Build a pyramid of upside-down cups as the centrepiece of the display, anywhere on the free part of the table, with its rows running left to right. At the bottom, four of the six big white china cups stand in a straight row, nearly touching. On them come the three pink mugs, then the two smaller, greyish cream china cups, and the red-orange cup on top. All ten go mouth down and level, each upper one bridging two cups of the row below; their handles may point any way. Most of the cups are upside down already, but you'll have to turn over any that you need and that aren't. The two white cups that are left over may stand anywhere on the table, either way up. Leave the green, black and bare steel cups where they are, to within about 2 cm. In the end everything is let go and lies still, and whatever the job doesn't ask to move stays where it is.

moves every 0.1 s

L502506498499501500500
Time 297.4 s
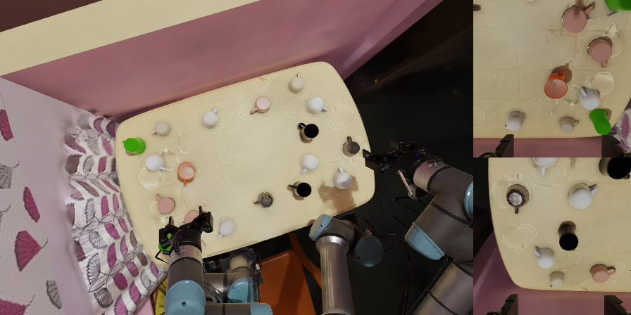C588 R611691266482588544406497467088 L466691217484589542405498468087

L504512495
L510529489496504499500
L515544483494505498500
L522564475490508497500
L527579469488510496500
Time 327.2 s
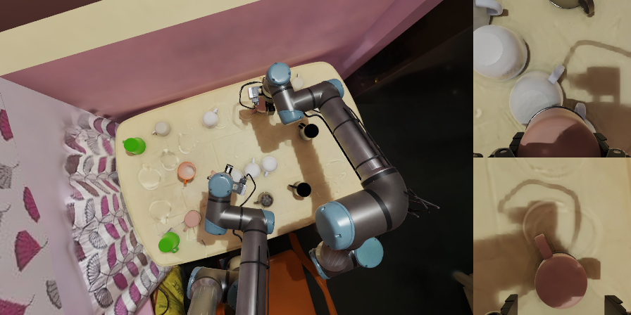C588 R538771323500600500486500599088 L492771237500600500462500407069

R494525502 L503509501
R494539502 L502510500
R495548501 L502508499
R497552500 L501507499
R498545500 L501504499500500500518
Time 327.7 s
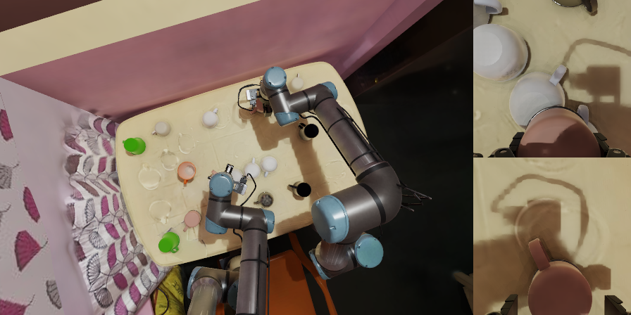C588 R537782324500600501486499599088 L493773237500600500462500407069

R499537500 L500503499500500500518
R500525500 L500496499500500500518
R500515499 L500489499500500500518
R500507499 L497473495500500500514
R500502499 L493458492
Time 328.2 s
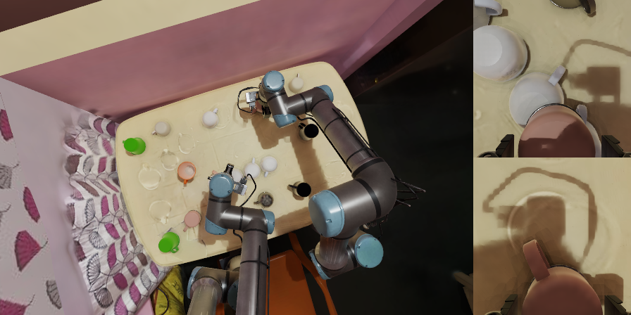C588 R536789324500600501486499599088 L493771237500600500462500407087

R500499499499500500460 L476460473500495500500
R500498500499500500460 L460467455500490500500
R500497500499500500460 L446480439500478500500
R500496500 L437492427499468500500
R500490499500500500465 L433500421499458500500
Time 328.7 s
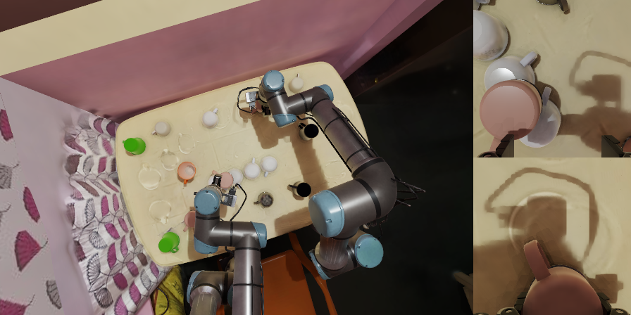C588 R536788324500600500486500599070 L480762224500600500477500403087

R500483498500500500470 L431505419499452500500
R499472479500497500470 L433509420500448500500
R498463461501495500470 L435512422500446500500
R496461434500483500490 L444517433500446500500
R495462413500472500490 L453522443500447500500
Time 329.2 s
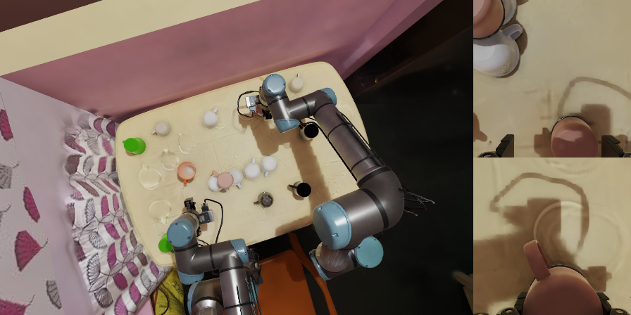C588 R536781316500600500480500598070 L461765201500600500529500404087

R495465398500461500490 L467522460500456500500
R494468390500454500490 L478522473500464500500
R494471385500449500490 L488516484500476500500
R495472383500447500490 L494511491500486500500
R495475383501450500490 L497507496500492500500
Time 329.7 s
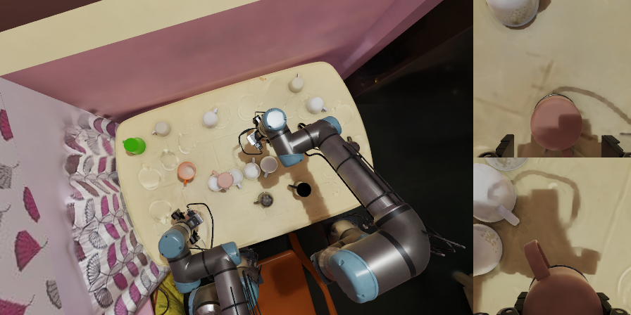C588 R534771283500600499438500579070 L454771193500600500560500420087

R495478384501455500490 L498504498500496500500
R496490398501467500490 L499502499
R497501411500478500490
R498510437500487500490
R499517460500493500490
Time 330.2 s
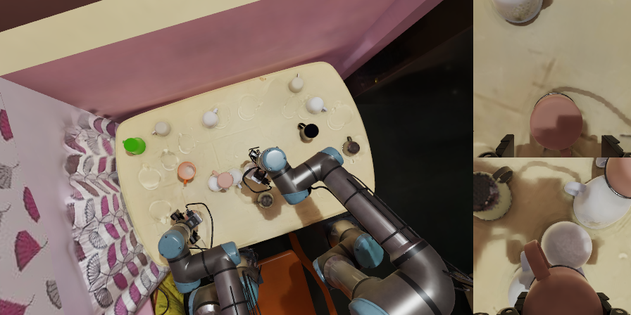C588 R533768254500600500416500555070 L454771192500600500562500422087

R499514477500497500490
R500510489
R500506495
R500503498
hold
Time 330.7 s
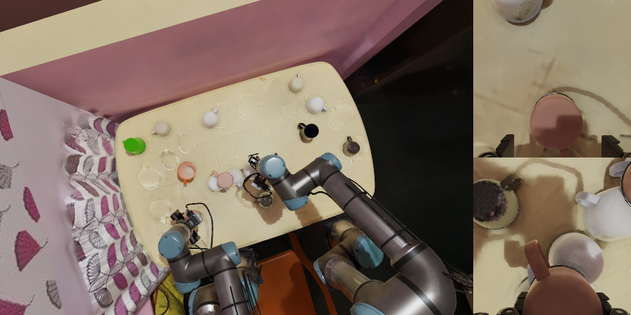C588 R533771250500600500415500553070 L454771192500600500562500422087

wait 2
R500504499 L502505501
R500507499 L504510503
R500508499 L505525503
R500508500 L505538504
R500507500 L503546503
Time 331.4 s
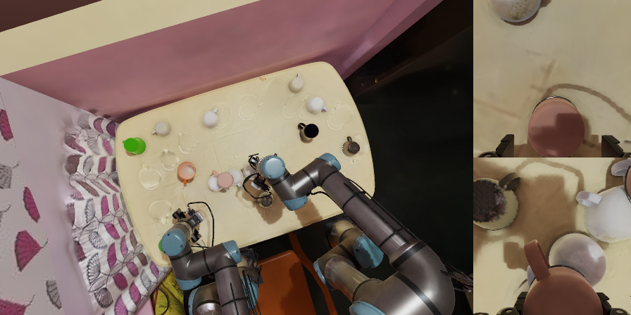C588 R533773250500600500415500553070 L455776193500600500562500421087

R500505500 L502551502
R500503500500500500519 L501543500
R500501500500500500519 L501535500
R500493500500500500519 L501523499
R500486500500500500519 L500514500
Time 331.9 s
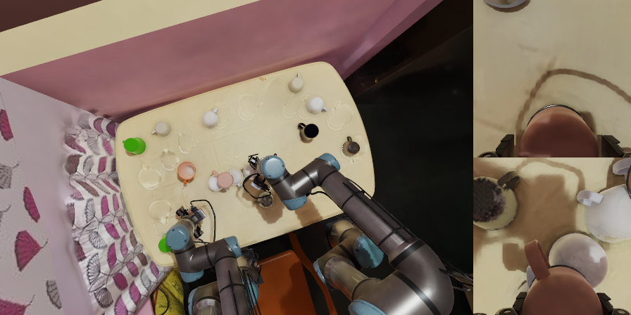C588 R533774250500600500415500553080 L455788193500600500562500421087

R503472506500500500516 L500506500
R506458514 L500501500
R514461531 L500498500500500500460
R521468546500499500500 L500496500500500500460
R526479558500498500500 L500496500500500500460
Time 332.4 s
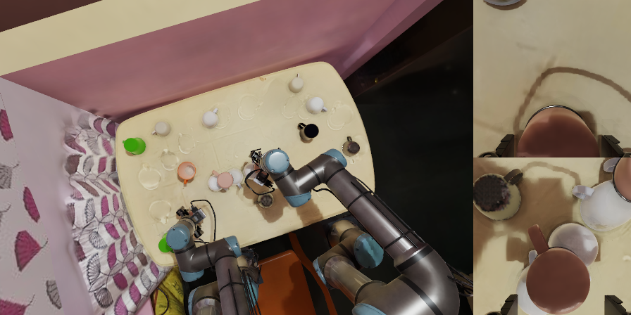C588 R536765256500600500415500553088 L455789193500600500562500421079

R530488566500497500500 L500495501
R532496570500495500500 L500490501500500500466
R533501572500494500500 L500484501500500500470
R534504572500493500500 L501465501500500500470
R534505573500492500500 L501448502500500500470
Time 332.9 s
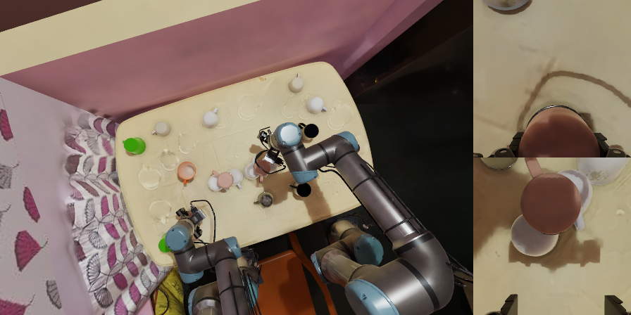C588 R545764276500600500413500549088 L455785193500600500562500421069

R534506573500491500500 L505427505500499500490
R534506573500491500500 L509411508
R534507573500491500500 L518402515500497500490
R534507573500491500500 L526398521500496500490
R534507573500491500500 L541409533500495500490
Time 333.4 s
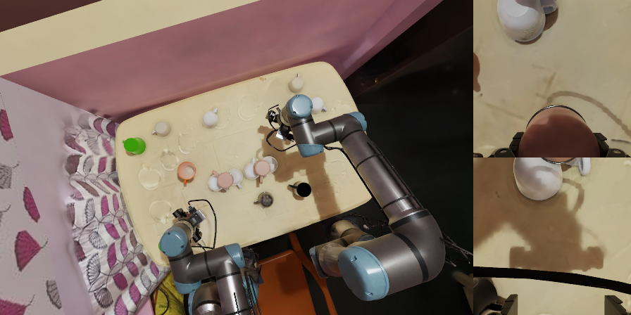C588 R554766298500600500408500540088 L459760197500600499563499422069

R534507573500491500500 L553421544501494500490
R534507573500491500500 L566443555501494500490
R534507573500491500500 L575461563501493500490
R534507573500491500500 L581475568500493500490
R534507573500491500500 L585485571500493500490
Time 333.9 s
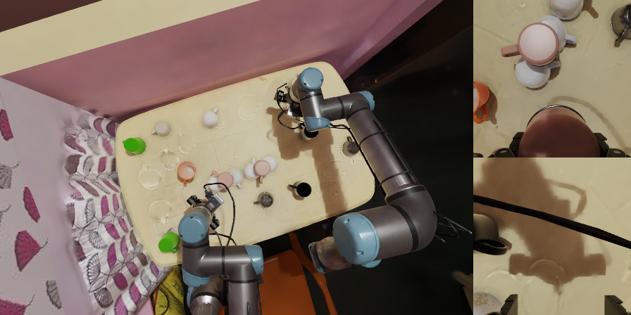C588 R564768320500600500405500531088 L478743214500600500568500427069

R534507573500491500500 L587492572500493500490
R534507573500491500500 L588497573500494500490
R533507569500492500500 L583515570500494500490
R532506566500493500500 L579533566500495500490
R526505553500495500500 L564555554500495500490
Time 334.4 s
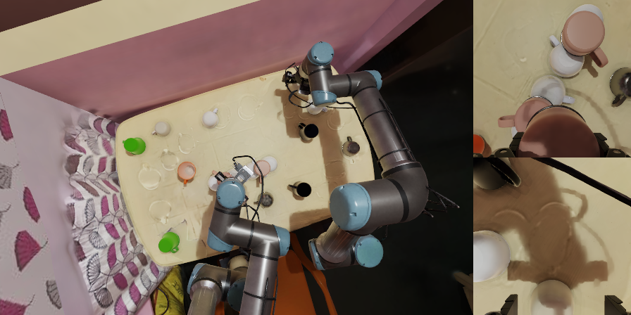C588 R573771341500600500403500523088 L502745235500600500572500431069

R521504542500497500500 L550573542500496500490
R514502527 L534576528
R509501516 L521576517
R505500509 L512561509
R503500505 L506547504
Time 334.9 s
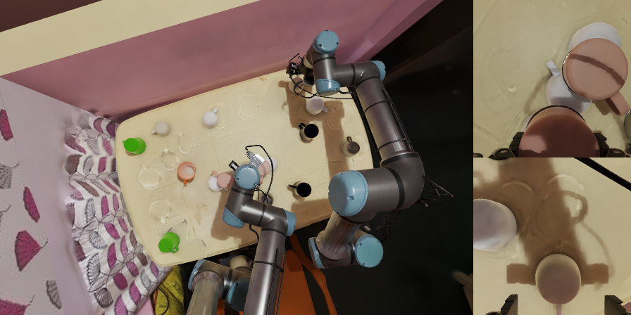C588 R577772349500600500402500521088 L512765243500600500574500433069

R502499503 L503531502
L502518500
L501510500
L501505500
L500503500
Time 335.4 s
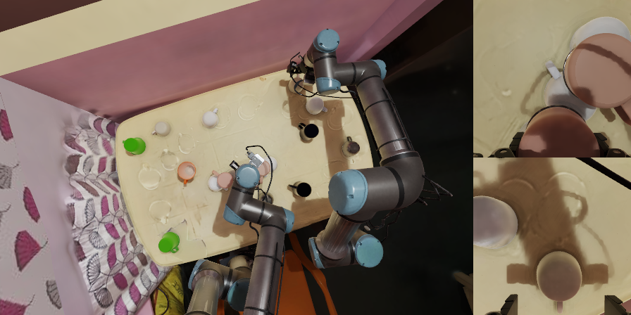C588 R577771350500600500402500521088 L513771244500600500574500433069

hold
hold
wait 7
R498504498 L500502500
R497510495 L500506500
R497525494 L500508500
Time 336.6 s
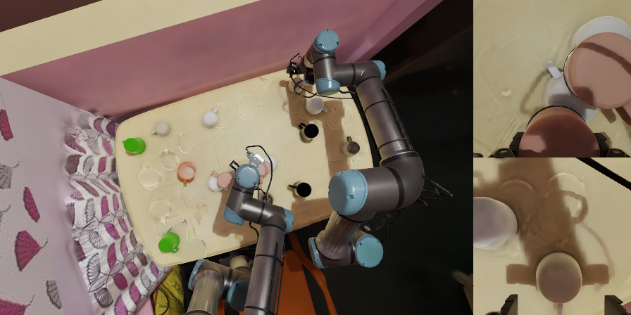C588 R577772349500600500402500521088 L513772244500600500574500433069

R497539494 L500509500
R498548496 L500507500
R499555497 L501506500
R499549498 L501503500501500500518
R500540498 L501502500501500500518
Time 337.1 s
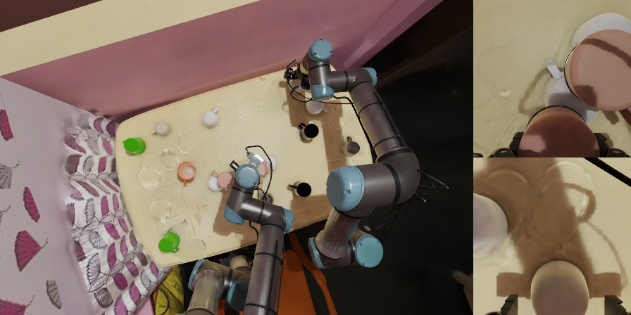C588 R576785348500600500402500521088 L513774244500600500575500433069

R500527498 L500493500500500500518
R500517499 L500485500500500500518
R500509499 L498463501500500500514
R500504499 L495443503
R500501499500499500460 L475434514
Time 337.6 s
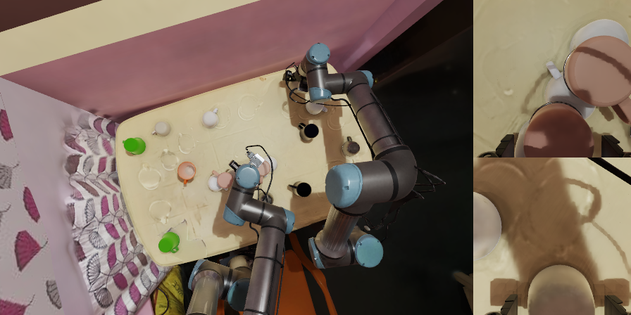C588 R576789348500600500402500521088 L513767244500600500575500433087

R500500499500500500460 L456430525500501500500
R500499499500500500460 L433449537500502500500
R500498500 L417469546500504500500
R500490500500500500460 L406491551500505500500
R500483499500500500469 L400507554500505500500
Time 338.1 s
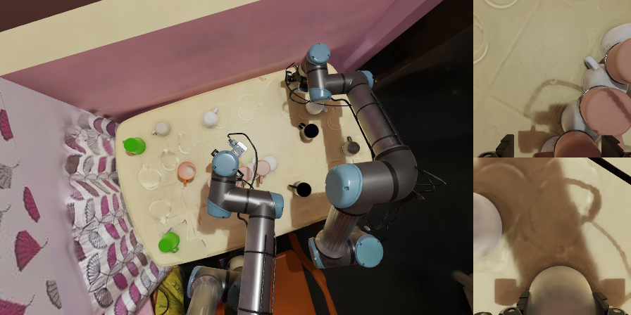C588 R576788348500600500402500521066 L493754255500600500573500432087

R493467487499500500469 L397517555500506500500
R486452475500500500469 L396522556500506500500
R474447452500503500490 L395525557500506500500
R464447432500505500490 L395526557500506500500
R455455415500508500490 L395527557500506500500
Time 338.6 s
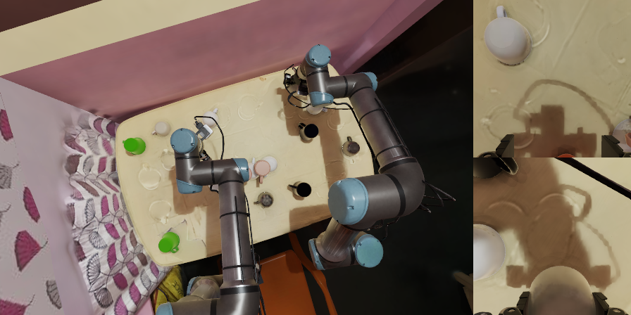C588 R571775338500600500403500523066 L463760272500600500569500427087

R450463405499510500490 L395528557500506500500
R447469399499511500490 L397528556500506500500
R446473396500512500490 L398527555500506500500
R445475395500513500490 L409525549500506500500
R445477394500513500490 L418522543500505500500
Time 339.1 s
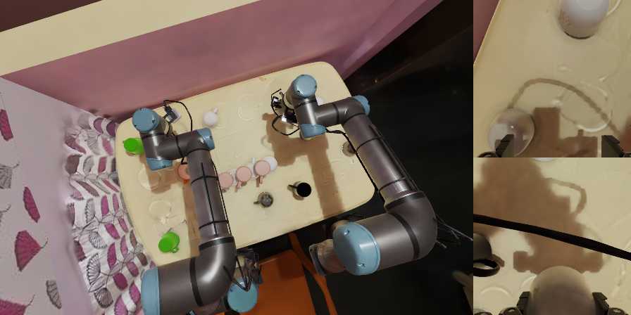C588 R555765308500600500406500534066 L433768289500600500564500423087

R445477394500514500490 L437517533500504500500
R445478394500514500490 L453513525
R445478394500513500490 L470509516
R445478393500513500490 L482505509
R446480394500511500490 L490503505
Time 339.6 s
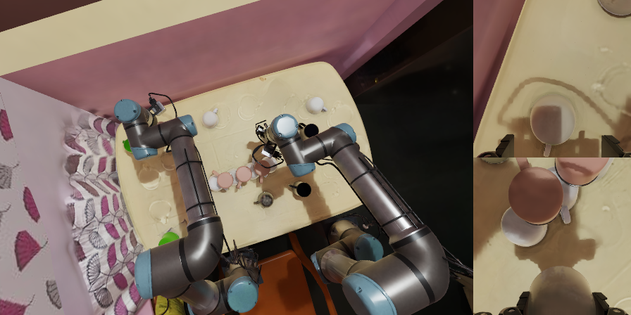C588 R538758277500600500412500547066 L419771296500600500562500422087

R447483395500509500490 L495502502
R453493407499506500490 L498501501
R459503418499504500490
R471512442
R481518462 L502499499
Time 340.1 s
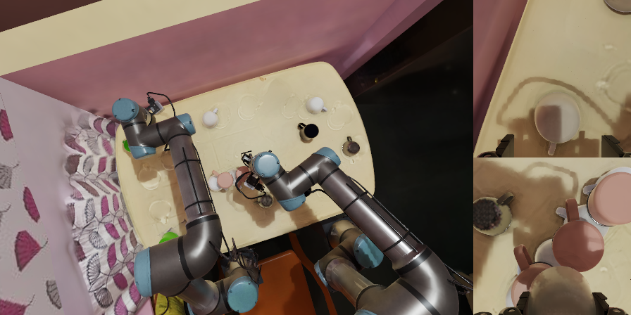C588 R525757250500600500415500552066 L418772296500600500562500421087

R490516479 L502499499
R495512490 L502499499
R498508495 L502499499
R499505498 L501498500
R499503499
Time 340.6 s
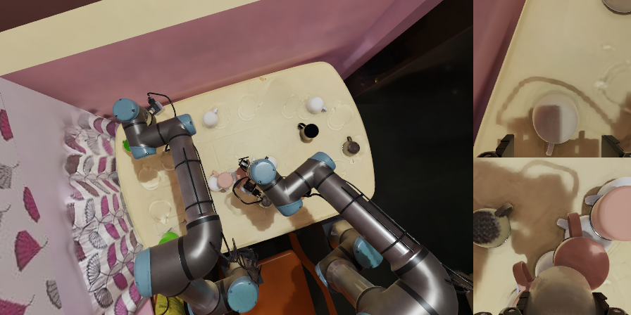C588 R523760247500600500415500553066 L418772296500600500562500421087

R499502500
R500502500
hold
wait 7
R499502500 L502507501
R499505501 L504512502
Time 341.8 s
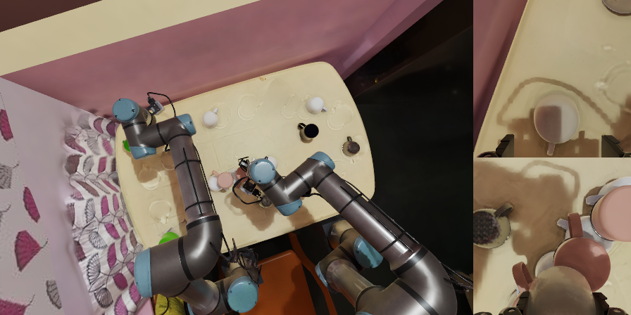C588 R523760247500600500415500553066 L418772296500600500562500421087

R499507501 L505527503
R499508500 L505540502
R500507500 L504549502
R500506499 L503553501
R500504499500500499522 L502545500
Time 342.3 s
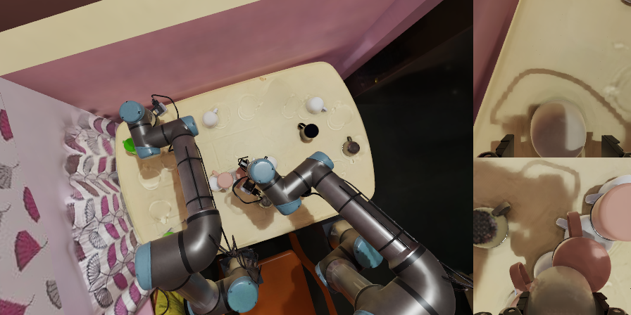C588 R523762247500600500415500553066 L419783297500600500562500421087

R500503499500500499522 L502537500
R500495499500500499522 L502524499
R500487499500500500522 L502515500
R506470500500500500520 L501507500
R512455501 L501502500
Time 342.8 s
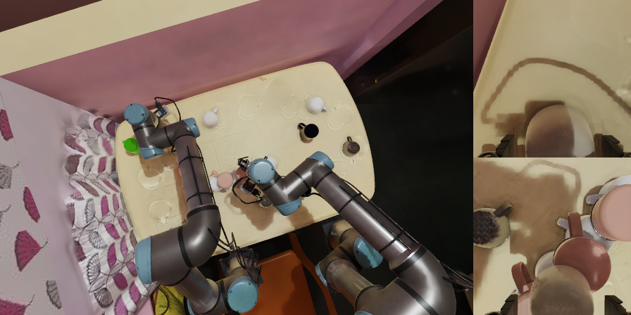C588 R523760247500600500415500553088 L419790297500600500562500421087

R530453504 L501499500500500500460
R546455506 L501497500500500500460
R560462507 L501496500500500500460
R569469508 L501496499
R575476508 L501489499500500500462
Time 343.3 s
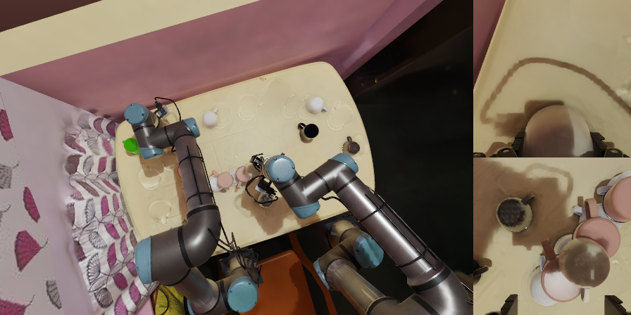C588 R537747249500600500415500553088 L419790297500600500562500421066

R577480508 L501483500500500500468
R579482508 L510468494500500500469
R579483508 L518455489500500500469
R580483508 L537448476
R580484508 L553446463
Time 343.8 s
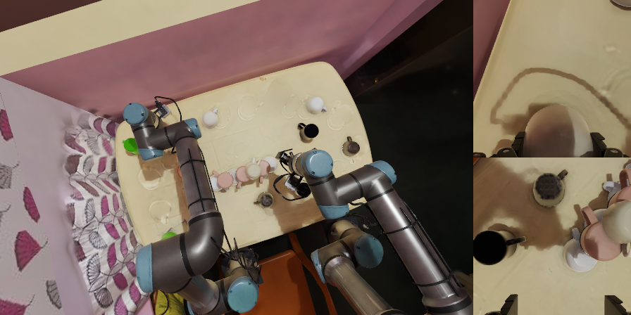C588 R560741252500600500415500553088 L423780295500600500562500421066

R579484508 L568451453
R579484508 L578458445
R576484507 L585464441
R572485507 L588469439
R559488505 L589472437
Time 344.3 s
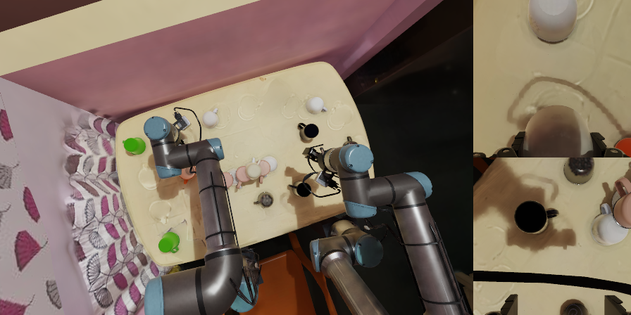C588 R583737255500600500415500553088 L446767279500600500562500421066

R546491504 L590474437
R530494502 L590475436
R518496501 L590475436
R510498500 L589476436
R505499499 L589477436
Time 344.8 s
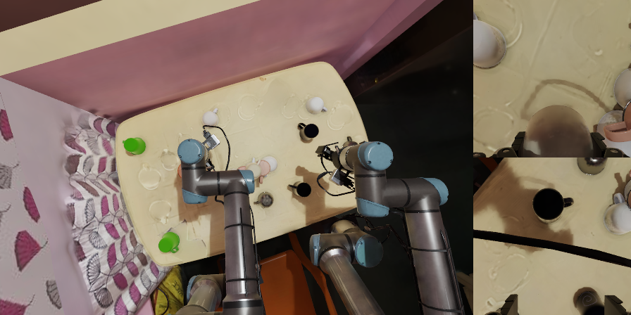C588 R593735256500600500415500553088 L474760261500600500562500421066

R503500499 L587481437
L585484438
L574495446
L563504454
L543512467
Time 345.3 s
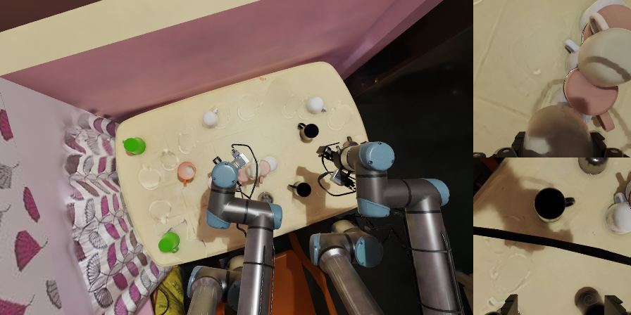C588 R593735256500600500415500553088 L497756244500600500562500421066

L527517479
L515514488
L507510494
L503506497
L501503498
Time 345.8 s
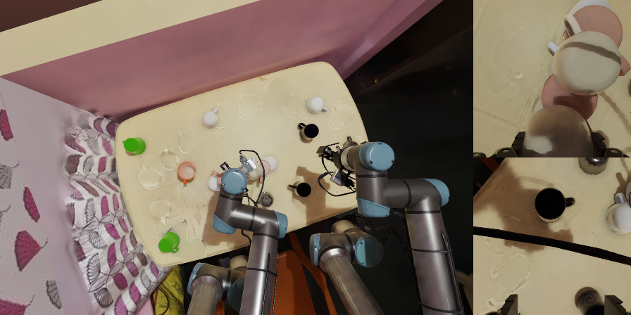C588 R593735256500600500415500553088 L503760240500600500562500421066

hold
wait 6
L500502501
L501505500
L501507500
L501508500
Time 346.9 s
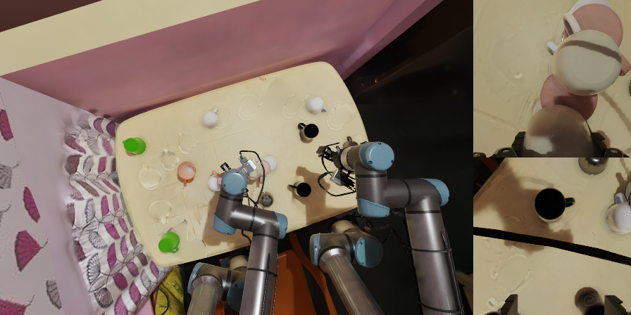C588 R593735256500600500415500553088 L503761240500600500562500421066

L500507500
L500506500
L500504500500500500522
L500503500500500500522
L500494500500500500522
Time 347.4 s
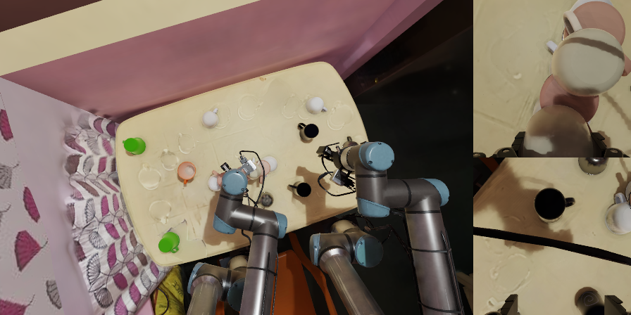C588 R593735256500600500415500553088 L503762240500600500562500421068

L500486500500500500522
L494464501500500500517
L489444502
L461449506500492500500
L435460509500485500500
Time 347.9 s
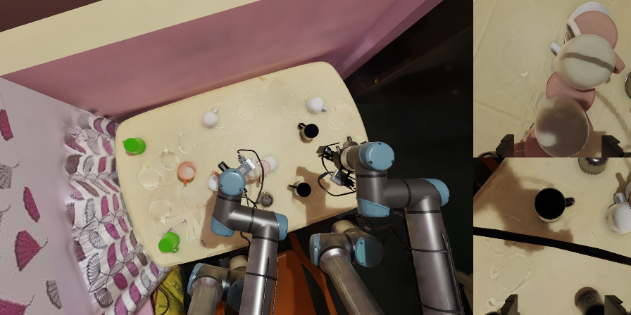C588 R593735256500600500415500553088 L499752241500600500563500422087

L411482512500473500500
L396501514500463500500
L390516515499456500500
L388524515500451500500
L400531513500449500500
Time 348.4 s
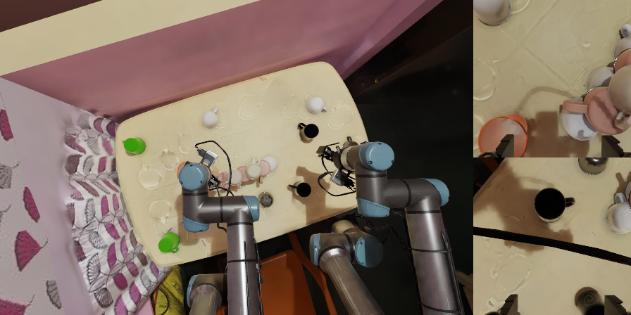C588 R593735256500600500415500553088 L470752245500600500587500451087

L413535511500449500500
L437534508500456500500
L458531505500464500500
L475522503500476500500
L487514502500485500500
